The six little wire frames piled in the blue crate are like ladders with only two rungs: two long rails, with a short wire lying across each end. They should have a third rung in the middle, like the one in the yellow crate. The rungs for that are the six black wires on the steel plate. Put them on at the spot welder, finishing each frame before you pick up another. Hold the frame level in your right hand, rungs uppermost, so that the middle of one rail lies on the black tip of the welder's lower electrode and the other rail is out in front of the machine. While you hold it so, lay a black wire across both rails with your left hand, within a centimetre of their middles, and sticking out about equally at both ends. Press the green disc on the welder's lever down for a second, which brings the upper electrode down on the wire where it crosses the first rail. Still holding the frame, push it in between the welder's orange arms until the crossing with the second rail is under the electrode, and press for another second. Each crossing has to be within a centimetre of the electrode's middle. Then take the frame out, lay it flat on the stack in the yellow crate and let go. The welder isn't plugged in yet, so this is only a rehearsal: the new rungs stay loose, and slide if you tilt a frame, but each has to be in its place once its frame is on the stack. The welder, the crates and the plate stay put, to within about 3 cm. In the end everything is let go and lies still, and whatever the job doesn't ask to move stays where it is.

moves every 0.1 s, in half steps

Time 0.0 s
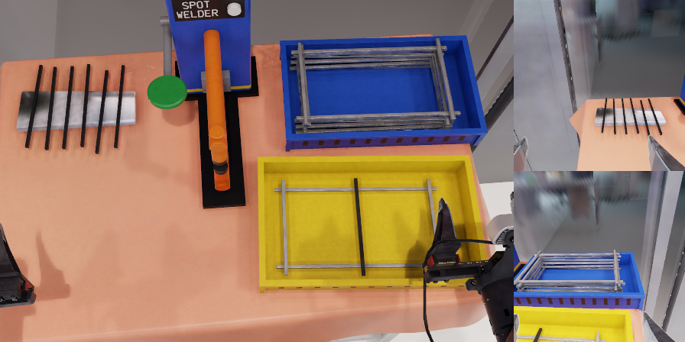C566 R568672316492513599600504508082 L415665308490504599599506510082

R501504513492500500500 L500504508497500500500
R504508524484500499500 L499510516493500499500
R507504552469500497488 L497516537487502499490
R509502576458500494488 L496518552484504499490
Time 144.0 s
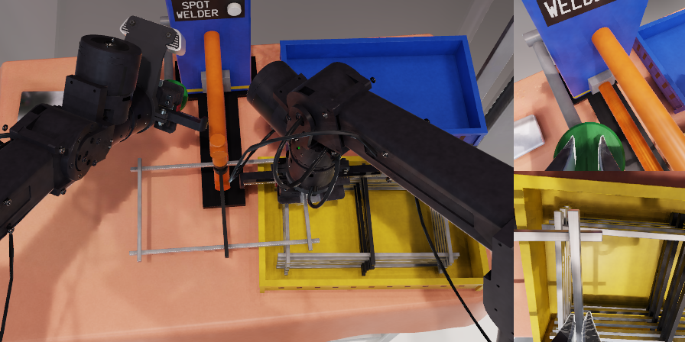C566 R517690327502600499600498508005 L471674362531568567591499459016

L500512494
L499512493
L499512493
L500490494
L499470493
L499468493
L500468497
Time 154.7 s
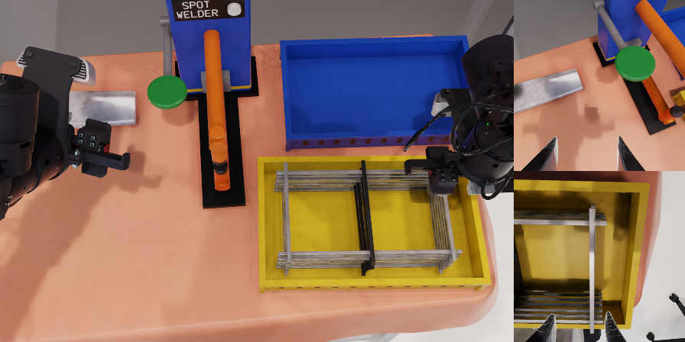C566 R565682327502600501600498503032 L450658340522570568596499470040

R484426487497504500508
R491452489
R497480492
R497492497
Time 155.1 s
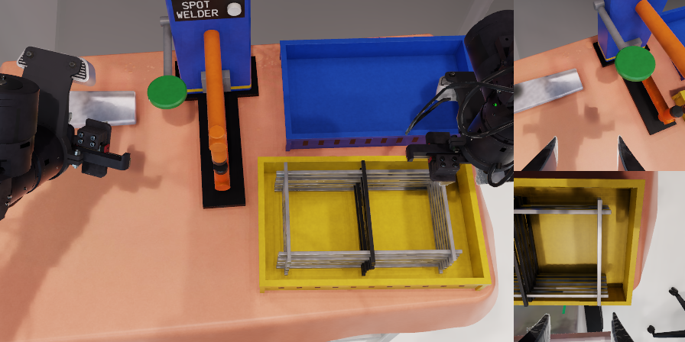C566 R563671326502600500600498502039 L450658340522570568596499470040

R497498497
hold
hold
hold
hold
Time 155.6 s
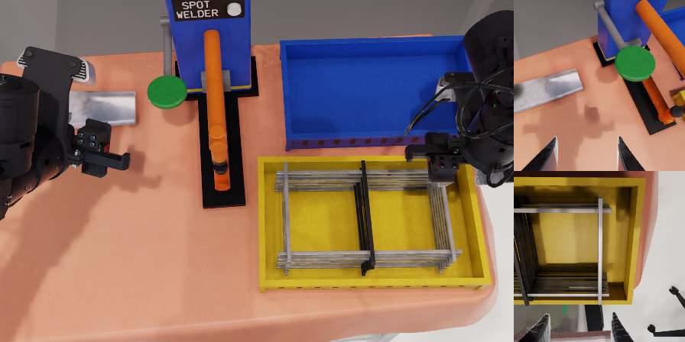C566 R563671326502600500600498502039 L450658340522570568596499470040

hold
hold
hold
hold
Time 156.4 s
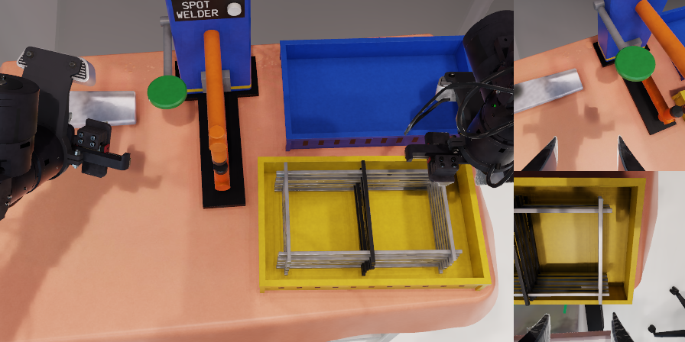C566 R563671326502600500600498501039 L450658340522570568596499470040

hold
hold
hold
hold
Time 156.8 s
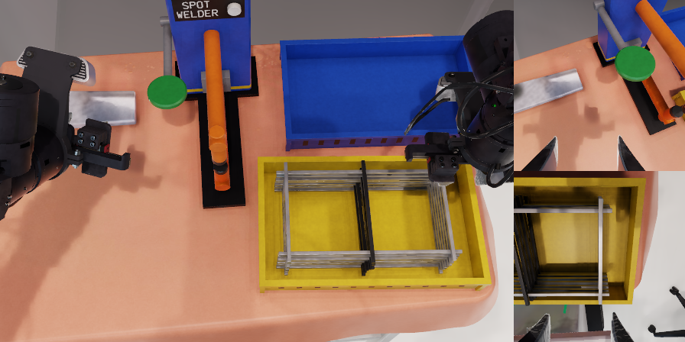C566 R563671326502600500600498501039 L450658340522570568596499470040

done
